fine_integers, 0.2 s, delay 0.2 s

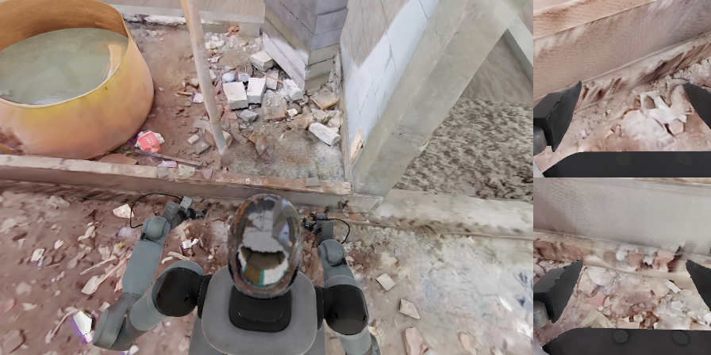R 444 -215 312, 76 11 -63, 15 -99 0, 92. L 445 342 330, 69 -32 -65, -42 -91 0, 92. Camera -102 -3 1540, 52 3 -85, 9 -100 2
44390,-21452,31176,-27757,-2040,-13124,9220,44473,34208,33011,26364,-5810,12207,9220

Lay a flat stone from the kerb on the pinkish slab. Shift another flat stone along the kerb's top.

48377,-21192,35447,-28260,-2295,-12122,9220,48298,36851,37676,25989,-9237,9538,8652
